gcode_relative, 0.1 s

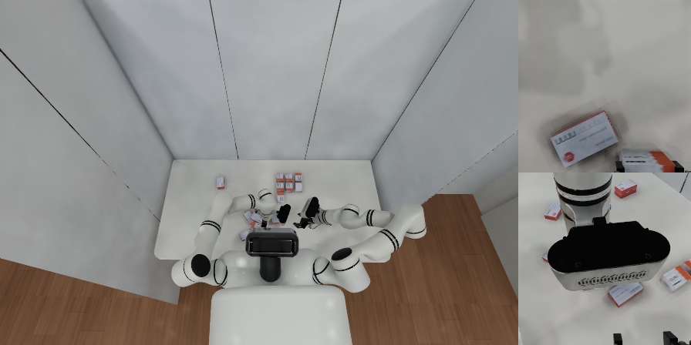R 290 -149 159, 26 48 -84, 88 -47 0, 48. L 308 8 39, 0 2 -100, -93 37 0, 52. Camera -159 16 1396, 50 2 -87, -1 -100 -2

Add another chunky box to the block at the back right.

T1 G91 G1 X0.0 Y0.0 Z0.0 A0.0 B0.0 C0.0 S49.9
T2 G91 G1 X1.6 Y0.3 Z0.9 A0.0 B0.0 C0.2 S35.7
